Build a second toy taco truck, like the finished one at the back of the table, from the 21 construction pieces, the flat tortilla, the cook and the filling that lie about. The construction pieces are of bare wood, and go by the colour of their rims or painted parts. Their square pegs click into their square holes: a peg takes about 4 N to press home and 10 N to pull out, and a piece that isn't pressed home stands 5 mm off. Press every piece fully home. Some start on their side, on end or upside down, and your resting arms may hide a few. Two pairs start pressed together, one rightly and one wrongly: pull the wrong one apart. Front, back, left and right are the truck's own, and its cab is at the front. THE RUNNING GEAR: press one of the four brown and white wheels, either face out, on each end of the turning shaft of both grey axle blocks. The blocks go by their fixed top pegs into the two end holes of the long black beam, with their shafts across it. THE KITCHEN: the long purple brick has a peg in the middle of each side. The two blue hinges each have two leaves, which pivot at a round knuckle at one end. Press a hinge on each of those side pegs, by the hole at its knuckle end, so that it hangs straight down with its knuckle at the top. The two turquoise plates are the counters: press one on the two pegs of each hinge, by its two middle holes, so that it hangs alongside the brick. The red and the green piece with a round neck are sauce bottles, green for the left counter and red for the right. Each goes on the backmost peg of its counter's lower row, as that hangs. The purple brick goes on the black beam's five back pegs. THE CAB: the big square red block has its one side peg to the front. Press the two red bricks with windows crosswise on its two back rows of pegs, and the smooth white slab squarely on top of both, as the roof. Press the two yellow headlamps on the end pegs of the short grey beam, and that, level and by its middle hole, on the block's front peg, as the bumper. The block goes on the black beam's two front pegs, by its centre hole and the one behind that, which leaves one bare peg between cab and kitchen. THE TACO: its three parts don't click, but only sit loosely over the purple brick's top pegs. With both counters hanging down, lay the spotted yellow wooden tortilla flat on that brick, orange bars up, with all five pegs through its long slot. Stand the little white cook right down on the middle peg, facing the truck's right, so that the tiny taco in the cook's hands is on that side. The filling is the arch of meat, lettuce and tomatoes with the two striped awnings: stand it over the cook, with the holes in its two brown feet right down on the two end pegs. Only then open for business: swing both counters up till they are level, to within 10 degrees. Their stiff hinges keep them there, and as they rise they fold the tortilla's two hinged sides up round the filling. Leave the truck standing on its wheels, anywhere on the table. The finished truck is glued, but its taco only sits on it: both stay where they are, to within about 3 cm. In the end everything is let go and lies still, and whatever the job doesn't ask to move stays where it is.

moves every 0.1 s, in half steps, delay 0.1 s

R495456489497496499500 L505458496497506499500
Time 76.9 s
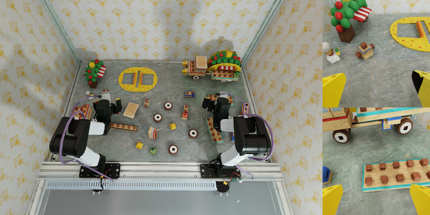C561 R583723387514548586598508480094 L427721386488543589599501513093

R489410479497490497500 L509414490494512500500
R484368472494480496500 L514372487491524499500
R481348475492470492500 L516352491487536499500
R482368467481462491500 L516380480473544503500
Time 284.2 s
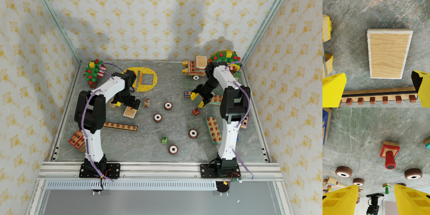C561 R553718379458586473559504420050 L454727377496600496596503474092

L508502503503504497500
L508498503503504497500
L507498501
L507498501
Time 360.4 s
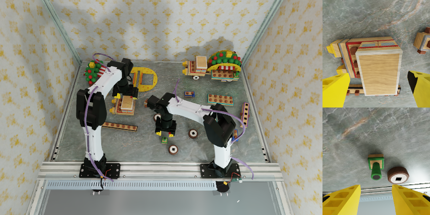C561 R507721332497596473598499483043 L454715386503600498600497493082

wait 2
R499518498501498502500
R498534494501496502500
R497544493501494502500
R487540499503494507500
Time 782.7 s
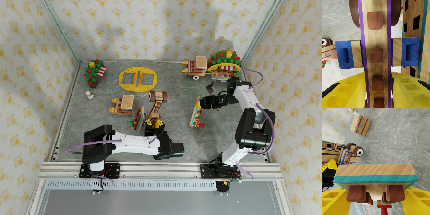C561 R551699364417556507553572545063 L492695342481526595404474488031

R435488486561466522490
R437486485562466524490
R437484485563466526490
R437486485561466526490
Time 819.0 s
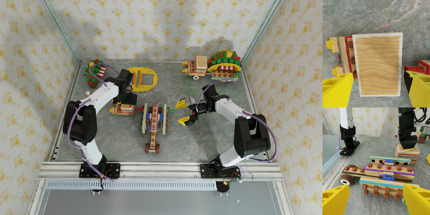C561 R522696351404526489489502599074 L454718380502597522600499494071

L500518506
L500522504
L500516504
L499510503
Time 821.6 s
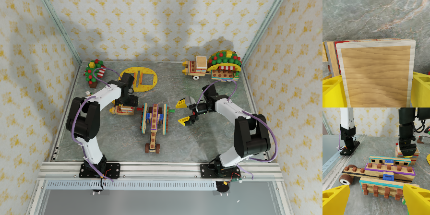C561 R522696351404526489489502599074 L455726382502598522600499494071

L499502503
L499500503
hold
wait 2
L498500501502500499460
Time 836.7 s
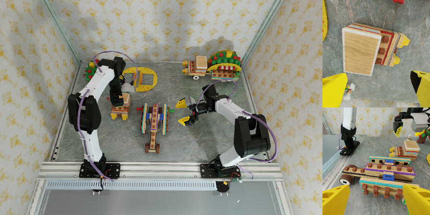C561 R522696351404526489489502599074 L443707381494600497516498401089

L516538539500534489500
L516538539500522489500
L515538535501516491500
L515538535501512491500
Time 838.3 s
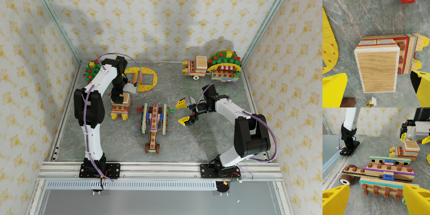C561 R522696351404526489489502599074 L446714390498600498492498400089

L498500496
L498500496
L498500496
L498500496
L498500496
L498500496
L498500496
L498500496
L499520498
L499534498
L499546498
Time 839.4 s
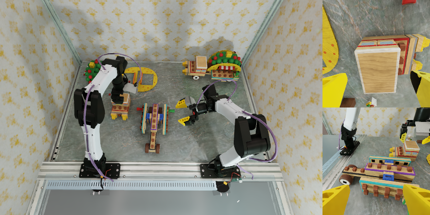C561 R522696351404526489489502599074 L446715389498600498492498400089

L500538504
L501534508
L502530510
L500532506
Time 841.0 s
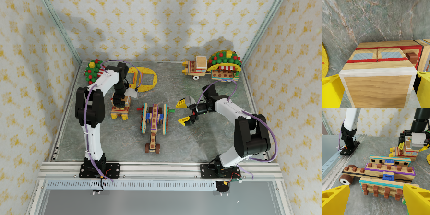C561 R522696351404526489489502599074 L446726389498600498493498400089

hold
hold
hold
L498498501500500500460
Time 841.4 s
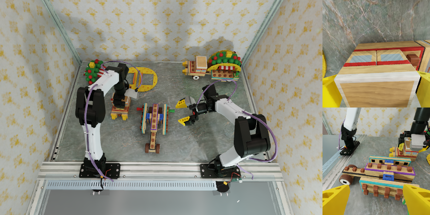C561 R522696351404526489489502599074 L446727389498600498493498400089

L498498501500500500460
L500498500500500500460
L500498500500500500460
L500498500500500500460
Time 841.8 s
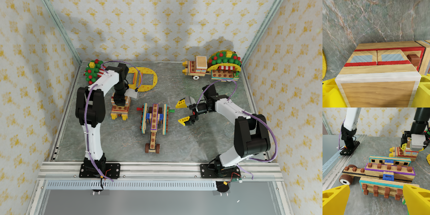C561 R522696351404526489489502599074 L446727389498600498493498400063

L500498500500500500460
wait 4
L500474500
L500452500
L500428500
L500410500
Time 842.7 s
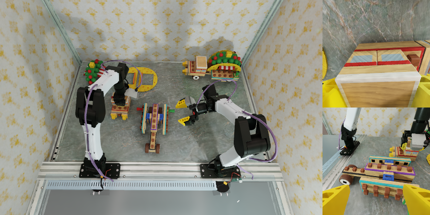C561 R522696351404526489489502599074 L446725390498600498493498400063

L484420468
L470438434
L456446406
L471430400
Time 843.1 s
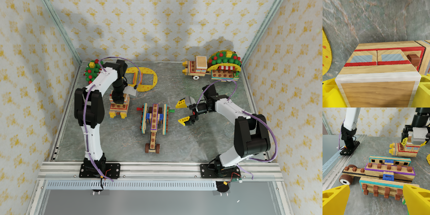C561 R522696351404526489489502599074 L444720387498600496494496400063

L493420407506504498490
L512422410507504497490
L524434407504504498490
L536442400
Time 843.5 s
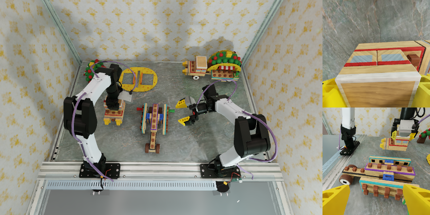C561 R522696351404526489489502599074 L441713374498600497495497400063

L540446399
L525454424
L523456425
L526458422
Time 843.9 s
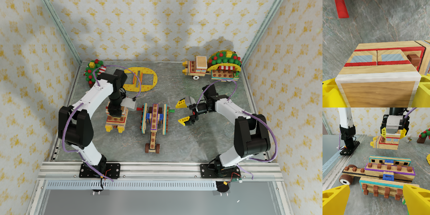C561 R522696351404526489489502599074 L447709362498600497492497400063

L534456405
L539452397
L537454397
L535460398499494498490
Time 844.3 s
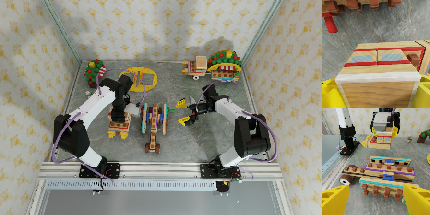C561 R522696351404526489489502599074 L453705351498600498491498400063

L535464398499494498490
L533466399499492498490
L533466399499492498490
L517472428497492499490
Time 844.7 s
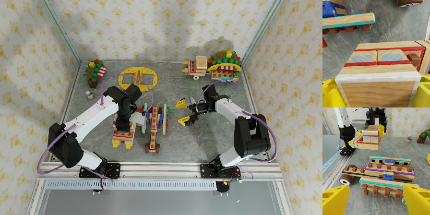C561 R522696351404526489489502599074 L461702338498600498490498400063

L518474429498492501490
L523476427498492501490
L537474413
L543472412501494497490
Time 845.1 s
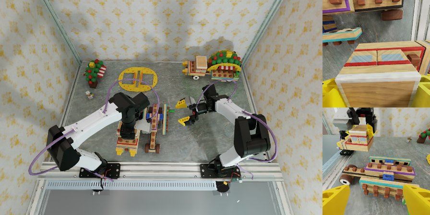C561 R522696351404526489489502599074 L467701328497600497491497400063

L544470420501490497490
L548468428501488497490
L562474452500488496490
L575486477500490496490
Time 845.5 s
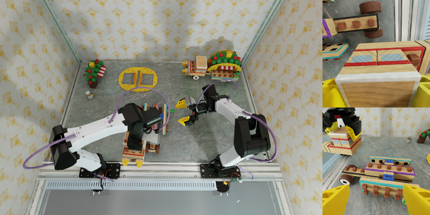C561 R522696351404526489489502599074 L476699316497600498490497401063

L575496492501490497490
L565494505502494495490
L556488515502496490490
L550484526503498488490
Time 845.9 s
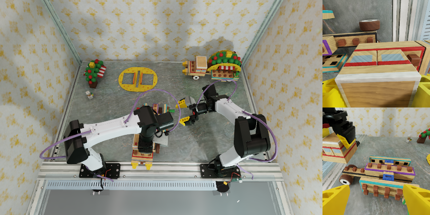C561 R522696351404526489489502599074 L486702315493600496494496400063

L547484530503500488490
L546486533503500488490
L543488534502502490490
L535484526502504490490
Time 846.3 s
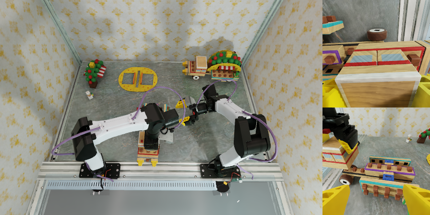C561 R522696351404526489489502599074 L491703319493600496496496400063

L526492515502506490490
L516496506504506490490
L512500503502506490490
L510500502502506490490
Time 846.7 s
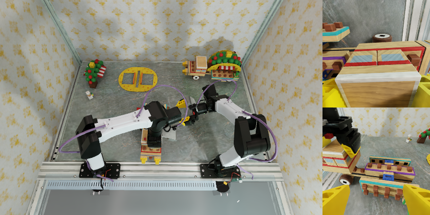C561 R522696351404526489489502599074 L494704321494600497497496400063

L504502500501506493490
L504504500501506493490
L504506500501506493490
L505506502501504493490
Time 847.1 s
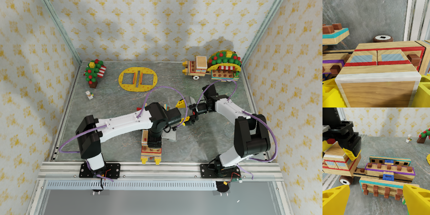C561 R522696351404526489489502599074 L494707321494600497497496400063

L507500501503504492490
L507494501503504492490
L507492501501504493490
L504490500501504493490
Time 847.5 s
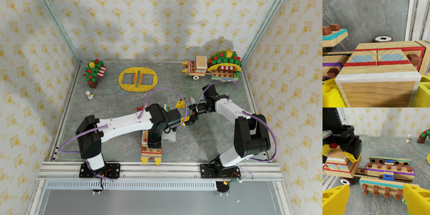C561 R522696351404526489489502599074 L494708321495600497496497400063

L504488500501504493490
L504488500501504493490
L504488498501504493490
L502488499501504493490
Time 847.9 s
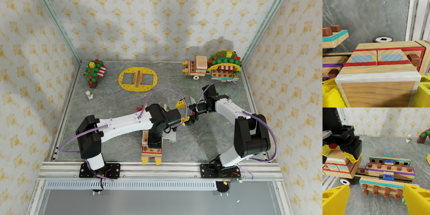C561 R522696351404526489489502599074 L495709322495600497496497400063

L502488499500502496490
L502488499
L502488499
L500490500
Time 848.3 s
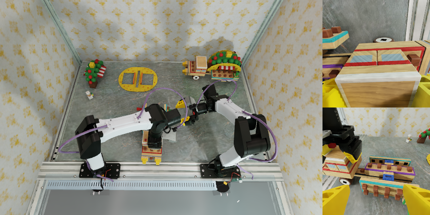C561 R522696351404526489489502599074 L495708321496600497494497400063

L500492500
L500496500
hold
hold
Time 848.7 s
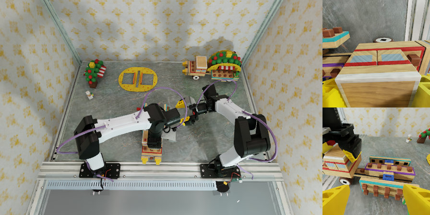C561 R522696351404526489489502599074 L495707321498600497494497400063

hold
L497502499501500497490
L493508499504500494490
L493508499504500494490
L496508500
L503508503
L503510503
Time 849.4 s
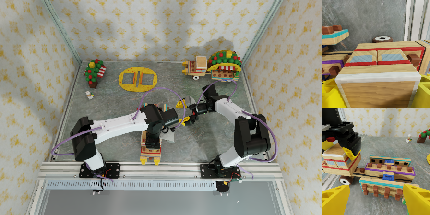C561 R522696351404526489489502599074 L494707321500600498494498400063

L503512503
L503512503
L501510502
L501506502
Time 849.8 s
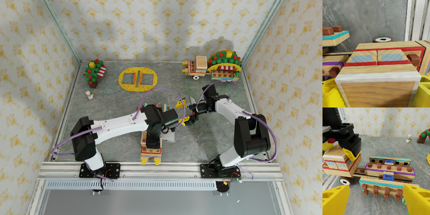C561 R522696351404526489489502599074 L494708321500600499494499400063

hold
hold
hold
hold
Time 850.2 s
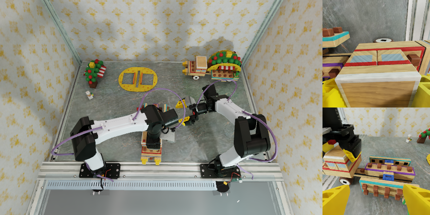C561 R522696351404526489489502599074 L494708321501600499495499400063

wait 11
L498500501500498500490
L499500503
hold
hold
hold
hold
hold
hold
hold
hold
L500506500499500503490
L500512500498500505490
L500518500496498506490
L500522500495498509490
L500522500495500509490
L500522500497500508490
L500522500497500508490
L500524500496500510490
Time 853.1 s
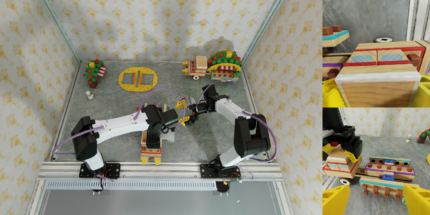C561 R522696351404526489489502599074 L494709322500600498495498400063

L499524498495500509490
L499522498495500509490
L499522498497500508490
L500522500497500508490
L499522498497500508490
L499522498497500508490
L499522498497500508490
L500522500497500508490
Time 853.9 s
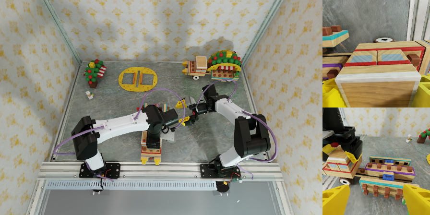C561 R522696351404526489489502599074 L494709322499600498495498400063

L499520498497500508490
L499520498497500508490
L499520498496500506490
L499520498496500506490
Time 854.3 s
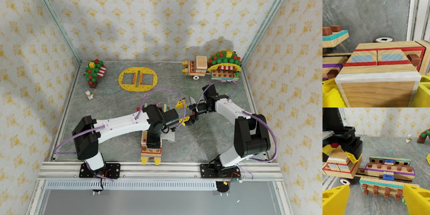C561 R522696351404526489489502599074 L494709322498600498495498400063

L499520498498500505490
L499502498500500500490
L499484498502500495490
L499484498
L499484498
L500484500
L502484499
L502484499
L502484499
L502486499
L502486499
L502486499
L502486499
L502488499
L502490499
L502496499
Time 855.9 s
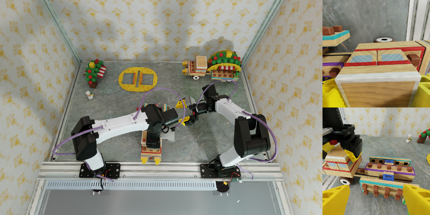C561 R522696351404526489489502599074 L494708322500600498495498400063

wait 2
L501502497
L502504495501502497490
L500504496
L501506497
L499508498
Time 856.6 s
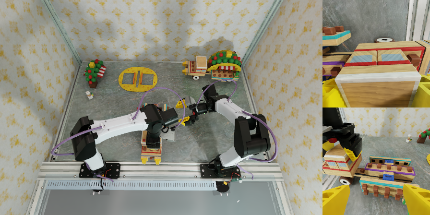C561 R522696351404526489489502599074 L494707322501600499495499400063

L499510498
L499512498
L499512498
L501512497
L502508499
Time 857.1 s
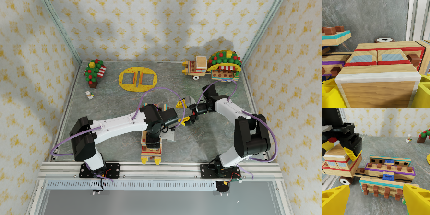C561 R522696351404526489489502599074 L494708322501600499495499400063

L502504499
hold
hold
hold
